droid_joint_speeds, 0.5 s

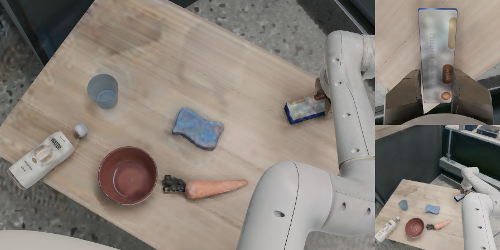R joints -3 75 18 29 -19 79 -113, 729 -311 22, -1 0 -100, 88 48 -1, 43. Camera 150 -72 1332, 32 7 -94, 21 -98 0

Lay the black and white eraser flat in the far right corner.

[0.00, 0.00, 0.00, 0.00, 0.00, 0.00, 0.00, 0.49]
